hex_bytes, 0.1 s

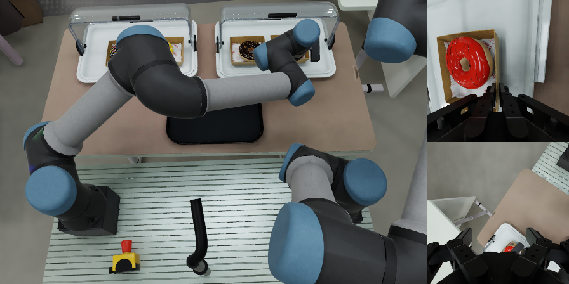R 411 565 534, 34 91 25, -73 42 -54, 85. L 262 924 766, 1 91 41, 1 41 -91, 7. Camera 975, -2 91 42, 100 2 0

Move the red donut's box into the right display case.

8008008008008008000007FF80F81A800800800EB5
